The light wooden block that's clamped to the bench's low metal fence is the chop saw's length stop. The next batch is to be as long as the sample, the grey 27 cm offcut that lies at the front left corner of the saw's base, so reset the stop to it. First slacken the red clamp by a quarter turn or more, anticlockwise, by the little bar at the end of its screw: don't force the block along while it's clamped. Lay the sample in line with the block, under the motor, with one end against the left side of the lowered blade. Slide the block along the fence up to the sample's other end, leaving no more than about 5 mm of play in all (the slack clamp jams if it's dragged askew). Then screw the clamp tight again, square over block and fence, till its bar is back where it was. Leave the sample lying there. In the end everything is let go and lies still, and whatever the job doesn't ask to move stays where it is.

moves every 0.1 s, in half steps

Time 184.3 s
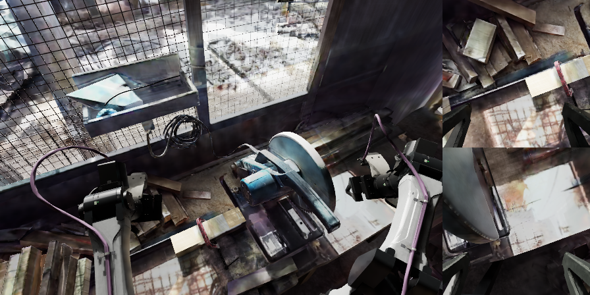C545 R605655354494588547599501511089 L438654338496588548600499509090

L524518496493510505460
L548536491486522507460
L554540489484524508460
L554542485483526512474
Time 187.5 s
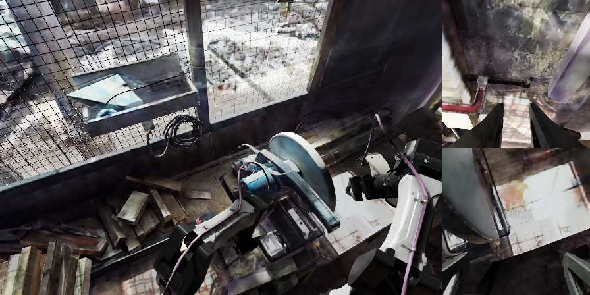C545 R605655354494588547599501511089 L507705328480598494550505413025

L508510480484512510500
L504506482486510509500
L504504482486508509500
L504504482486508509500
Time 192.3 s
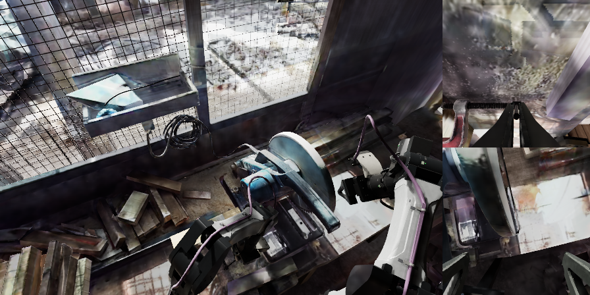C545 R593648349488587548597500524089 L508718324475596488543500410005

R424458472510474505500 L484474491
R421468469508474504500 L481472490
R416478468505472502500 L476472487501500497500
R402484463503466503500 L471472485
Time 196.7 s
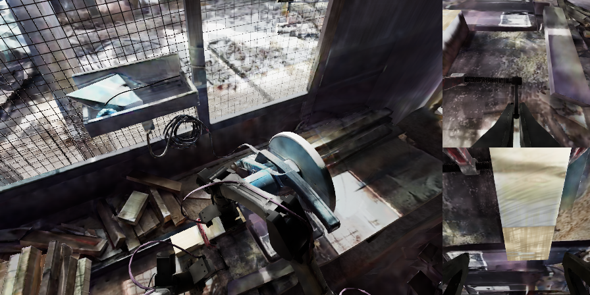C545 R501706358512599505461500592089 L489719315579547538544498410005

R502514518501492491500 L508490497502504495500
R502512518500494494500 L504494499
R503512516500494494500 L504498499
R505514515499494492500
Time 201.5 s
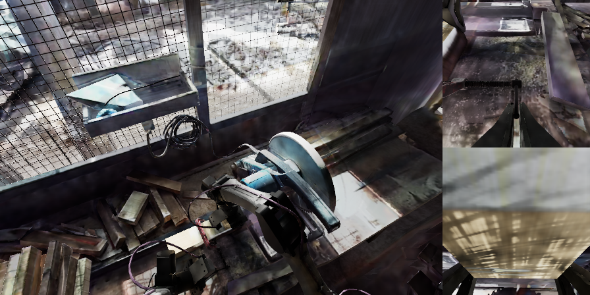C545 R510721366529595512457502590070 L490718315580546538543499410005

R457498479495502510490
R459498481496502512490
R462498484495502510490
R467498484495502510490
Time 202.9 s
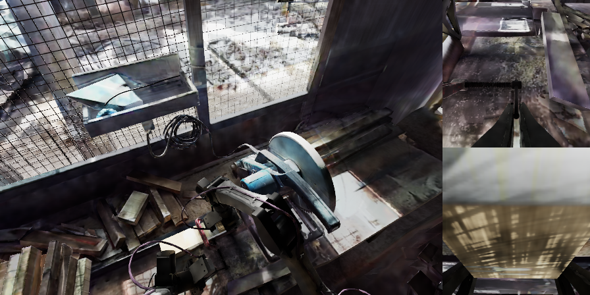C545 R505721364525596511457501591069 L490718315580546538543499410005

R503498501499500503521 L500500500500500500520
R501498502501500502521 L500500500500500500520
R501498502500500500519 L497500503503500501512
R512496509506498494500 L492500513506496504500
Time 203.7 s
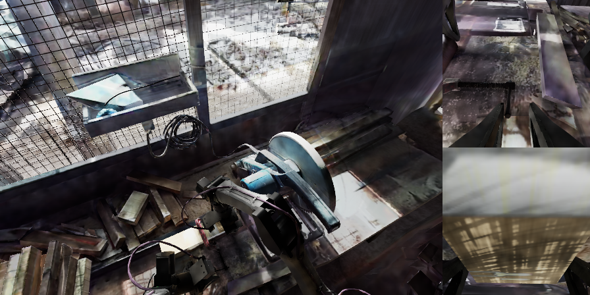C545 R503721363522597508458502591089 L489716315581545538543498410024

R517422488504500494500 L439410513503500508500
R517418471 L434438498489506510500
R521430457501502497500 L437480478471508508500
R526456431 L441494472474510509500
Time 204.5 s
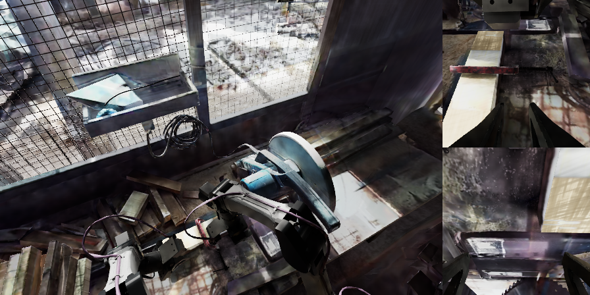C545 R510705346522597509458502591085 L465702323575554539545502411016

R499498432500510506483 L447502489484506514476
R503500414499510504490 L434504498482502515492
R499500432499510504500 L450504497485504512500
R489502434499512504500 L465506491479498505500
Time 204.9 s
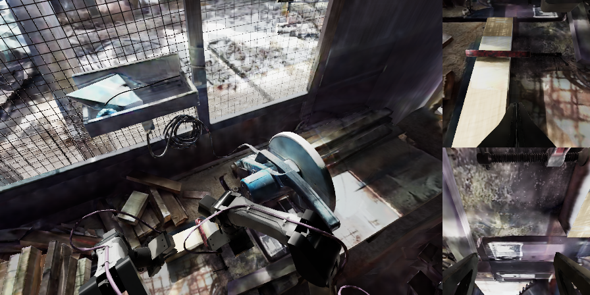C545 R510704335521598508459501591072 L456702326571559537545501411000

R482510432499514503500 L472508487474492499500
R481516416498512501500 L469510490468486494500
R483512429498512501500 L473508490473486495500
R482510432500514500500 L476510492472484493500
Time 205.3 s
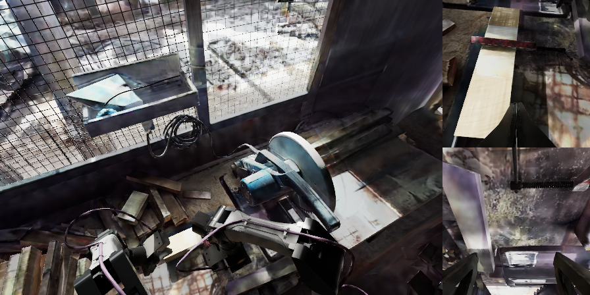C545 R508705323520598508460501592072 L452703326570561537550494414000

R480510431501516502500 L476510492470482494500
R479514418500516500500 L469514496468480492500
R484514431500514500500 L475510494470484494500
R484526438500514500500 L469514496468480492500
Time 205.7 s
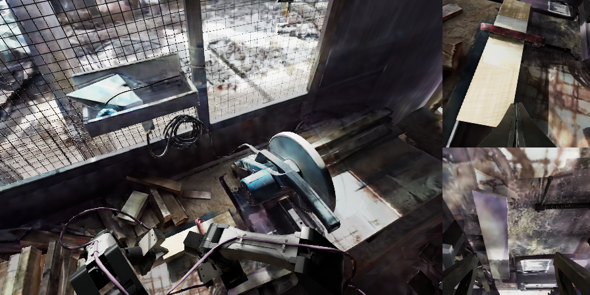C545 R504706311520598508463500593072 L448705327569562537557485419000

R489538445500514500500 L466516495468478492500
R489544446500512500500 L464518496466476493500
R488532462500508500500 L463520498465474491500
R490520482500508500500 L462520501466476493500
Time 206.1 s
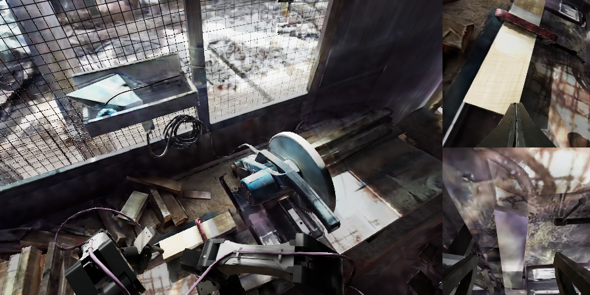C545 R503710304520598508465500594072 L443708328568564537565473429000

R494514496500508500500 L462520501468476492500
R499514498499506498500 L471516497473484497500
R499512498499506496500 L477514495475486496500
R501512497499504496500 L479512495478488497500
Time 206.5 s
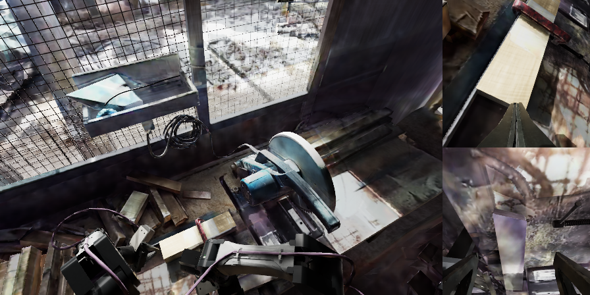C545 R502710304519598508467499594072 L439710329566565537569464437000

R503512497 L477512495478486497500
R503512497 L476512494478486497500
R501510497 L477512495480488497500
R501508497 L477512495480488497500
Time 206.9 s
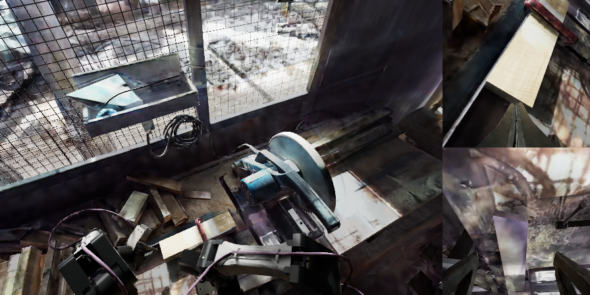C545 R502712304520598507468500595072 L436711330565566537572460444000

L483510493482490498500
L488506491485494499500
L493504492487496500500
L493504492489498500500
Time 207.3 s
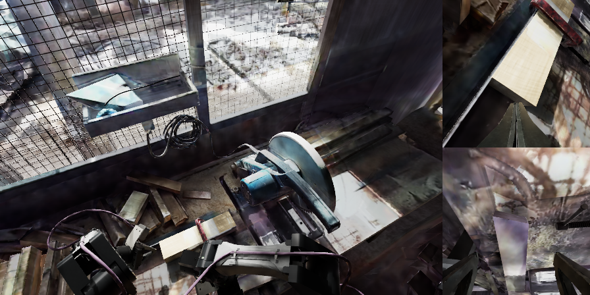C545 R502712304521598507468500595072 L435712330565566537574457447000

L493504492489498500500
L493504492489498500500
L497502491491498499500
L501500491493500498500
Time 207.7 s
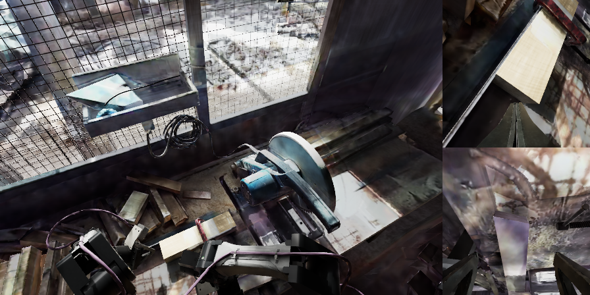C545 R502712304521598507468500595072 L434712330564568536574457449000

L504500492
L502498495
hold
hold
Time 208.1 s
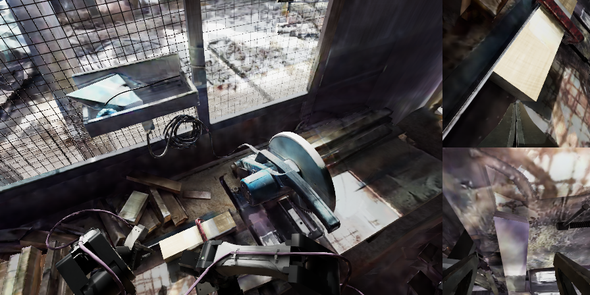C545 R502712304521598507468500595072 L434712329565568534574455450000

hold
hold
hold
R504524501
R509550497
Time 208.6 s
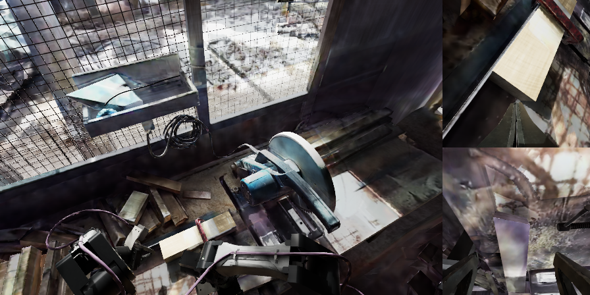C545 R503714303521597507468500595072 L434712329565568534574455450000

R511570496
R506576498501498502500
R492560503500498506500
R485544505501498508500
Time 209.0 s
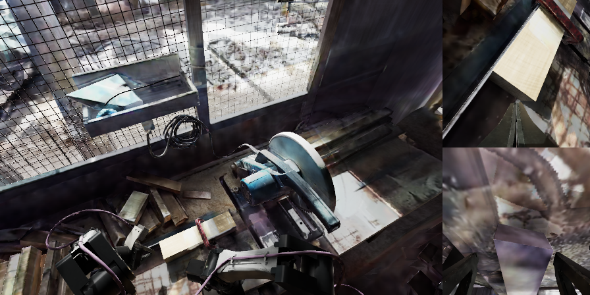C545 R507724302524597506468502595072 L434712329565568534574455450000

R481522507501498508500
R485512505502498506500
R491504503501498504460
R496502501501498502460
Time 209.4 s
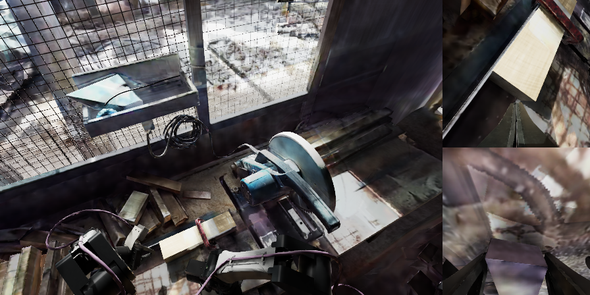C545 R505726303521598507467500594048 L434712329565568534574455450000

R498502501500498500460
R499502503500500500460
R499502503500500500460
R499502503500500500460
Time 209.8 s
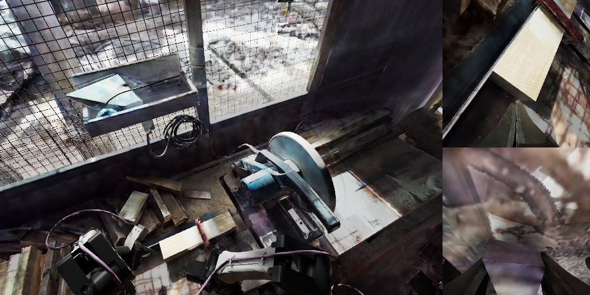C545 R505727303521598507467500594044 L434712329565568534574455450000

R506488506
R512476511
R533474528
R555472548
R568470561500502500490
R562470572
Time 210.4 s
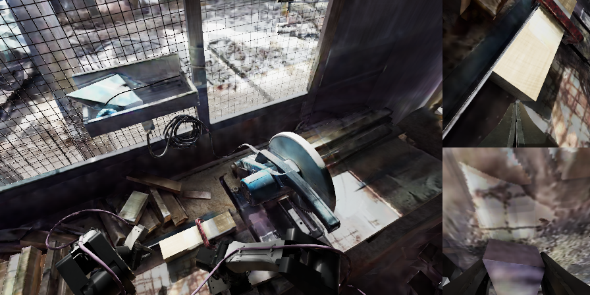C545 R512725309521598503469503595044 L434712329565568534574455450000

R552472575505496502490
R546476577507494502490
R539478586506492500490
R528480592506490500490
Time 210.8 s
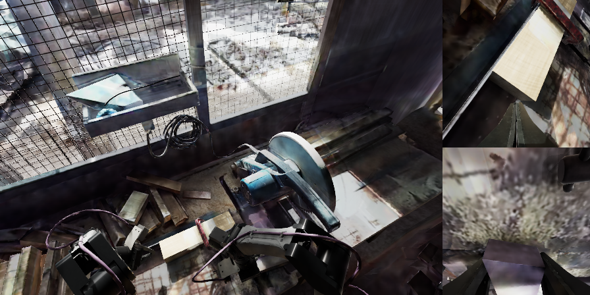C545 R519725318520598502470504595044 L434712329565568534574455450000

R519480601508488499490
R507482578508488499490
R507486578508488497490
R512486581505490496490
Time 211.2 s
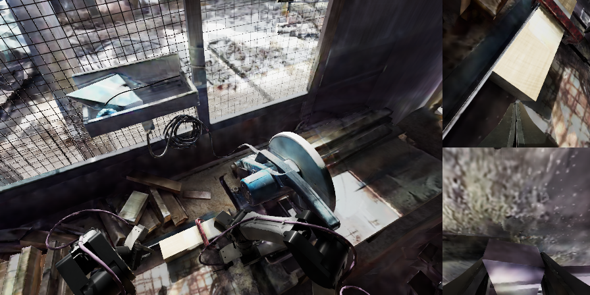C545 R520724331518598503467503594044 L434712329565568534574455450000

R513486597505490496490
R515486578507494495490
R507486574504488494490
R500488577504484494490
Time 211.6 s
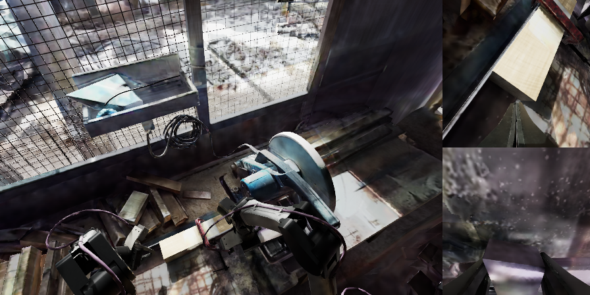C545 R520725343518598504464502593044 L434712329565568534574455450000

R493488583504484494490
R492488586505488496490
R491488575504488494490
R495488557504492494490
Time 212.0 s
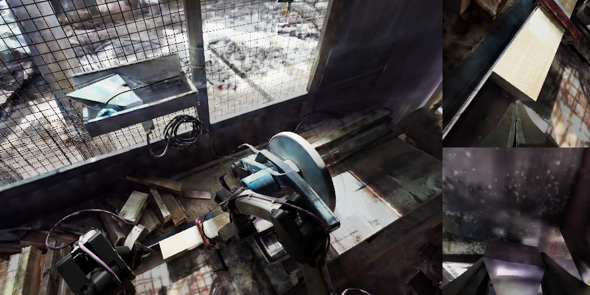C545 R519724350520598501457508590044 L434712329565568534574455450000

R485490571511496500490
R476494583518502504490
R471496591522504507490
R471498591527506510490
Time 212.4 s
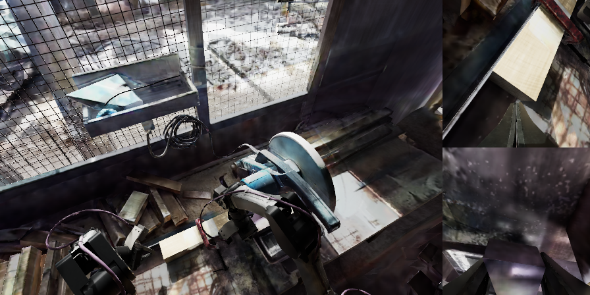C545 R520723350526596493454518587044 L434712329565568534574455450000

R465500599533506514490
R462502607536508517490
R459504612538508516490
R455504618540510518490
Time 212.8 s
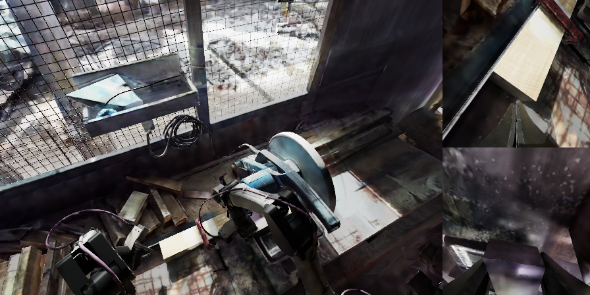C545 R520723350528595489454523586044 L434712329565568534574455450000

R453506623543510519490
R450508628546510522490
R449508631549510523490
R449510631551510524490
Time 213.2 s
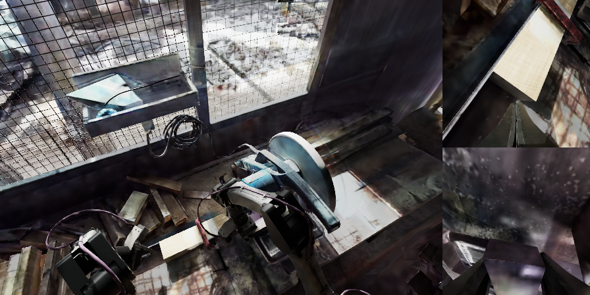C545 R520722350531594486454528584044 L434712329565568534574455450000

R447510631554512525490
R447510631554512525490
R447510631554512525490
R447512631554512525490
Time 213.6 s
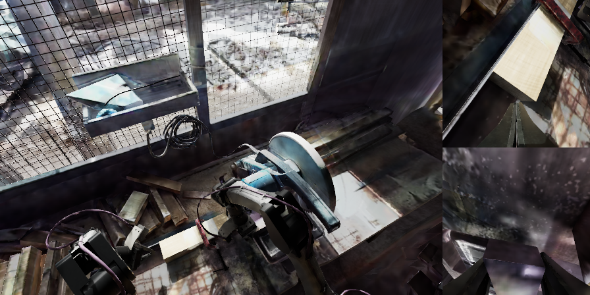C545 R520722350531594485454529584044 L434712329565568534574455450000

R447512631554512527490
R447512631554512527490
R447512631554512527490
R447512631556512527490
R448512633556512527490
R448512633556512527490
R447512631556512527490
R447512631556512527490
R500500500500500500490
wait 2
R501502508
R508504512518502508490
R515504514533502514490
R509498520548504521490
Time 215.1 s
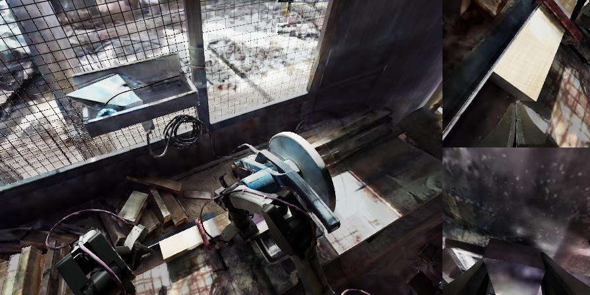C545 R522726348528595489453523585043 L434712329565568534574455450000

R501482532556504527490
R489482546545506518490
R477478561532506512490
R469478575522508507490
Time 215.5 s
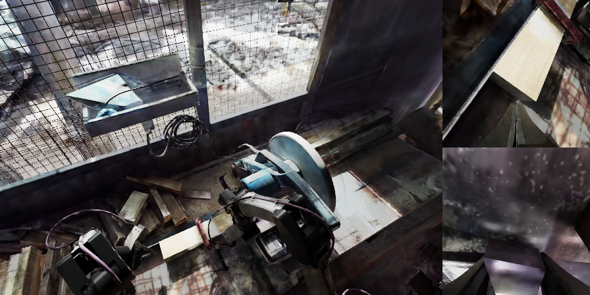C545 R521726351519598505452505588043 L434712329565568534574455450000

R471480574516508503490
R482486568510508499490
R492490554505508496490
R496488542502508495490
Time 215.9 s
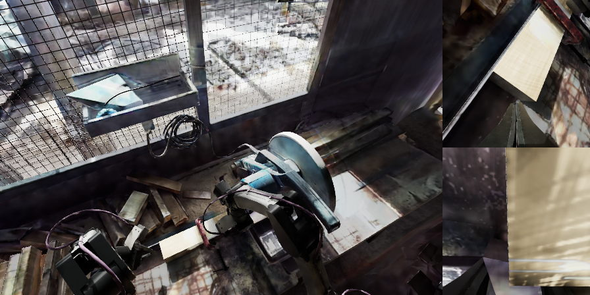C545 R515726361516598509454499589043 L434712329565568534574455450000

R501486527502506495490
R504486522501506496490
R507486519501504496490
R504486522501506496490
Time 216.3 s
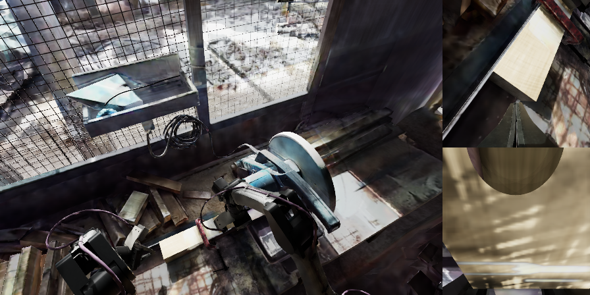C545 R514726364517598509455499589043 L434712329565568534574455450000

R504486522501506496490
R504486522501504496490
R503486520501504496490
R505486515501504496490
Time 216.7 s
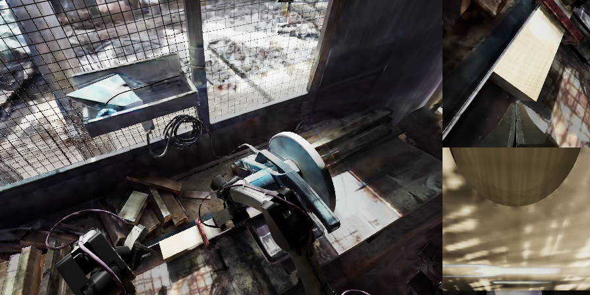C545 R513726367517598509456499590043 L434712329565568534574455450000

R508486510501504496490
R511486507
R510486505
R510486505
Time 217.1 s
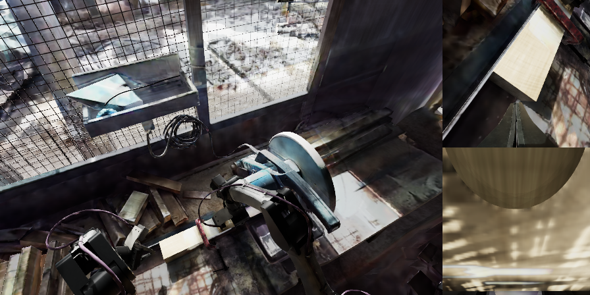C545 R513726367517598509456499590043 L434712329565568534574455450000

R510486505
R510488505
R510490505
R507494502
